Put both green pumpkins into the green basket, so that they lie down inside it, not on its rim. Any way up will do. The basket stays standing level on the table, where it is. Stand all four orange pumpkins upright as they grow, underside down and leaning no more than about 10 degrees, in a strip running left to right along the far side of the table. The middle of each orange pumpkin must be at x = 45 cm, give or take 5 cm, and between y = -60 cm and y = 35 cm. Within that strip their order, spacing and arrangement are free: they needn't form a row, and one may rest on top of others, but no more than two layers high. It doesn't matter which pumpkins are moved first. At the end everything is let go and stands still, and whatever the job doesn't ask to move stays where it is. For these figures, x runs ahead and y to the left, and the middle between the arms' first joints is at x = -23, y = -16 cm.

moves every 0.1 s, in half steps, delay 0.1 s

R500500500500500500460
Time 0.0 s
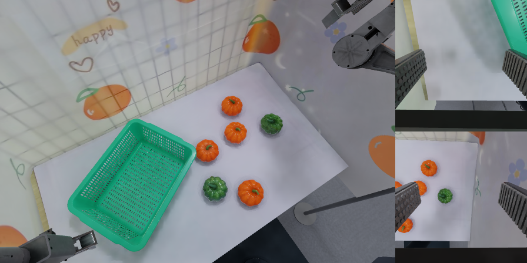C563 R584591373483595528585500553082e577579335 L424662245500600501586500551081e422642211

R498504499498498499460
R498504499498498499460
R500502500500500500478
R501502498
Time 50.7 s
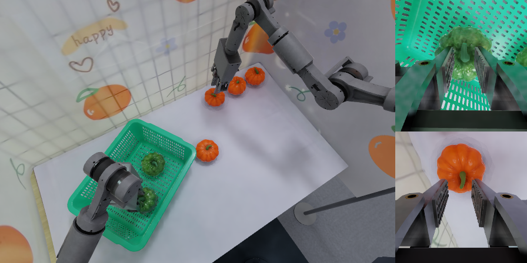C563 R517671383486598510526514404027e584612334 L455680283500600500498500600025e433638227

hold
hold
L502470501e501486514
L502404504e500454547
L501358505e502430567
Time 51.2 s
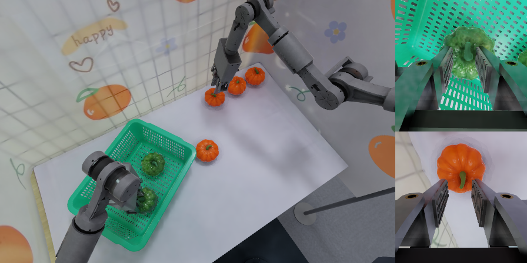C563 R517671383486598510526514404027e584612334 L455676282500600498497502600027e433636229

L500382504e503440553
L500450504e501474522
L501490503
L500500500
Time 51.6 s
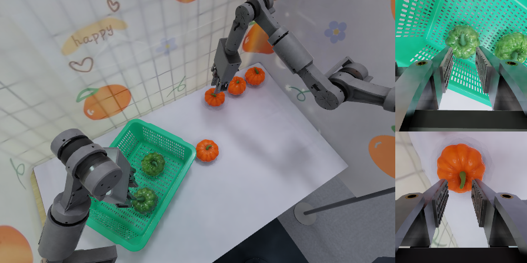C563 R517671383486598510526514404027e584612334 L455657283500600501498499600027e433626238

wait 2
R491500480e499504497
R467496426496498502500e497514486
R448496361492494502500e494526475
R453504308489488498500e494532468
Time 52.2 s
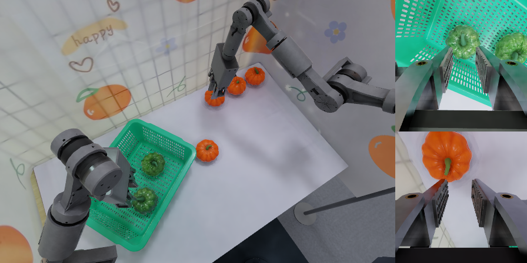C563 R512670372485599508525511404027e584615333 L455657283500600500498499600027e433626238

R477512287490484494500e496536467
R501516309491484492500e498530473
R511512378494486494500e499518483
R506506455498494496500e500506493
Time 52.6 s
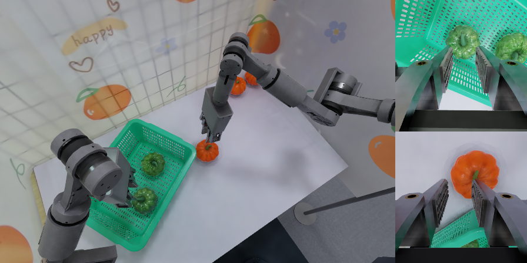C563 R508672330488599498536502407027e583621327 L455657283500600500498500600027e433626238

R501500494
hold
hold
hold
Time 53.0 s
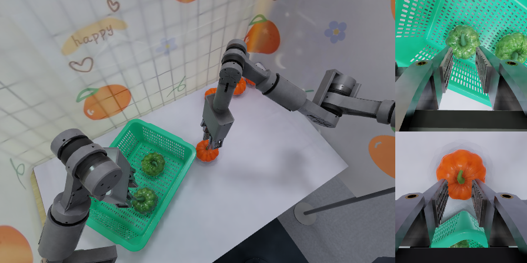C563 R509673327490599497537501407027e583622326 L455657283500600500498500600027e433626238

R500514500e505510499
R503542502e514524497
R506548501e516528496
R505526499e508514498
R501506498
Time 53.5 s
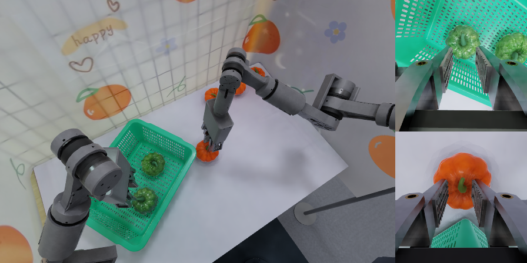C563 R510680328490599497536501407027e585625326 L455657283500600500498500600027e433626238

hold
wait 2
R501506498500500500495
R499512497500500500495
R499510497500500500495
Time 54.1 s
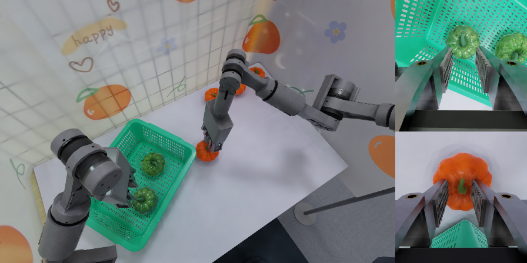C563 R509681327489599497536501407025e585625325 L455657283500600500498500600027e433626238

R501504498500500500493
R500502500500500500495
R500502500500500500493e504496509
R500500500500500500493e504494509
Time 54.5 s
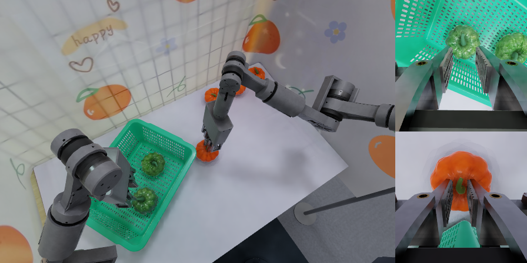C563 R509681327489599497537501407017e585626325 L455657283500600500498500600027e433626238

R501500503500500500495
R502500501500500500495
R500502500500500500495
R500502500500500500495
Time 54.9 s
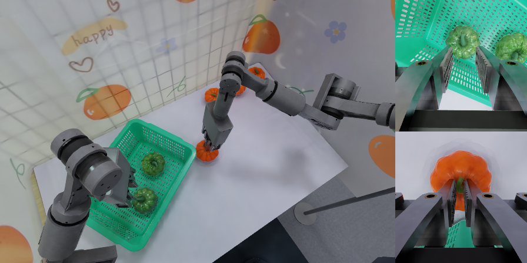C563 R509681327489599497537501407007e586625326 L455657283500600500498500600027e433626238

R500500500500500500495
R502488501
R505476503
R503484502500500500507
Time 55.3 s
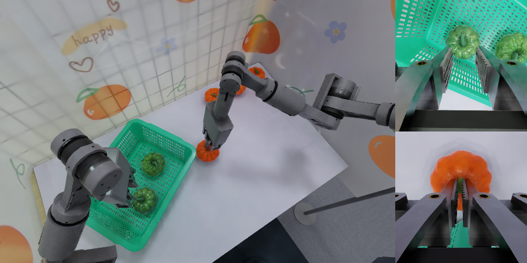C563 R510681327490599497537501407005e585625326 L455657283500600500498500600027e433626238

R501482503
R503474502
R502472504
R501484503
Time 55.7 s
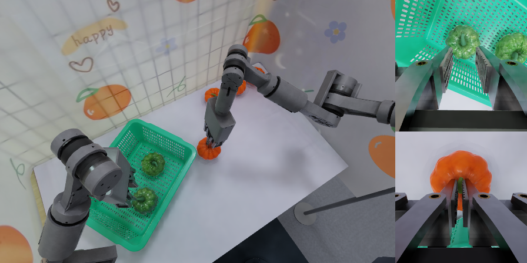C563 R511676327490599497537501407005e585623327 L455657283500600500498500600027e433626238

R501494503
hold
hold
hold
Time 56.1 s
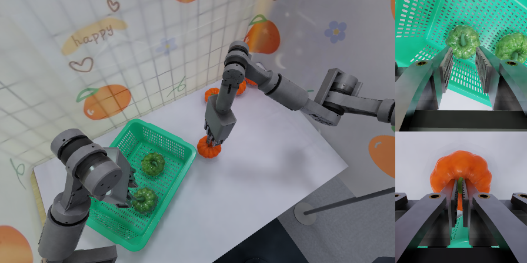C563 R511675328490599497537501407005e585622328 L455657283500600500498500600027e433626238

hold
R492498514501504503500e499496502
R470496550501520505500e492486502
R453492593499536509500e482472503
R450492622500546512500e479460504
R457498633500550512500e476454504
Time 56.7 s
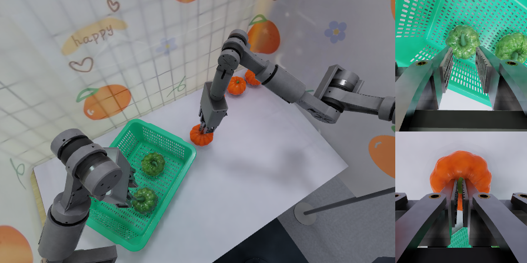C563 R503674343484599500518503402005e582618328 L455657283500600500498500600027e433626238

R471506625498548508500e475448503
R486516601495542504500e475446503
R492518572496532502500e480452502
R496516542496522502500e487464502
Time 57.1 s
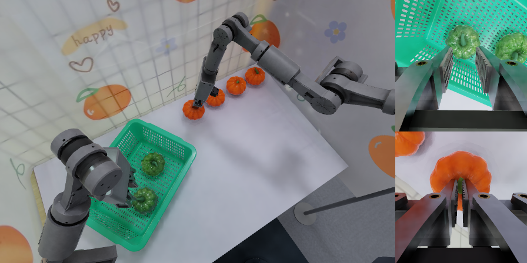C563 R498676368479598506483502401005e578608329 L455657283500600500498500600027e433626238

R499512518497510501500e495482501
R500504507e497492501
hold
hold
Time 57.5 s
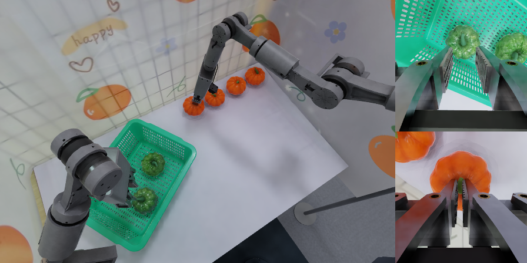C563 R498678373480598506476501403005e576603329 L455657283500600500498500600027e433626238

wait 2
R500508500
R500516500
R500512500
R501508498
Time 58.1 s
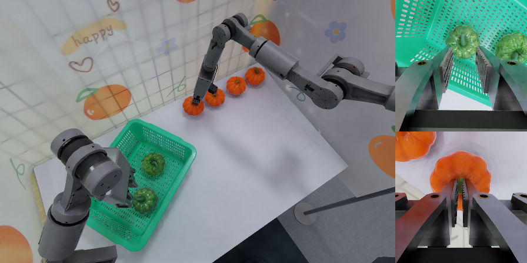C563 R497680373479598506476501403005e576603329 L455657283500600500498500600027e433626238

R500502500500500500525
R500500500500500500525
R500500500500500500518
hold
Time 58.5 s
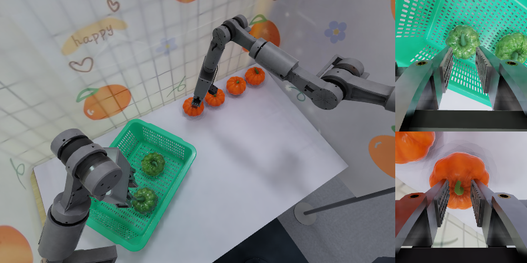C563 R498681373479598506476501403026e576604329 L455657283500600500498500600027e433626238

R500488500
R500476500
R499484502
R498484499
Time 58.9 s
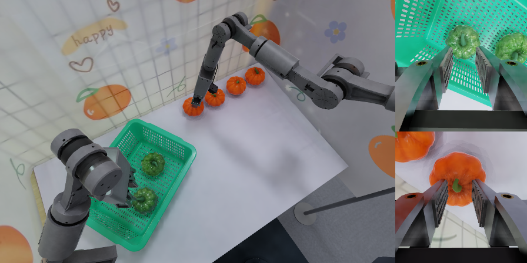C563 R497678373479598506476501403028e576603329 L455657283500600500498500600027e433626238

R500476500
R499472502
R499476502
R500478500e498500496
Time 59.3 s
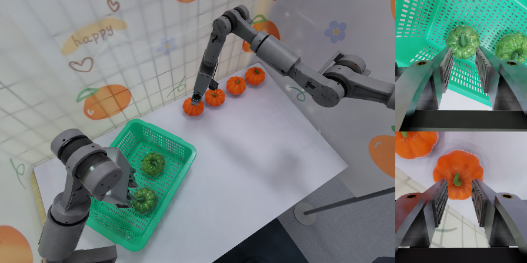C563 R498674373480598506476501403028e575601329 L455657283500600500498500600027e433626238

R500474500e498498496
R499472502
R500476500
R499490502
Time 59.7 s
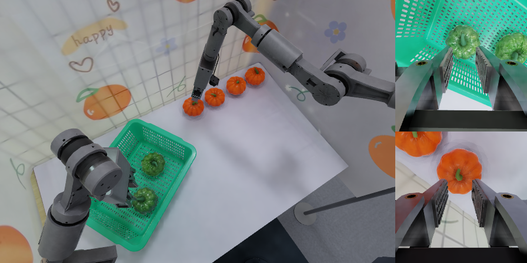C563 R498668373480598506476501403028e575600329 L455657283500600500498500600027e433626238

hold
hold
hold
hold
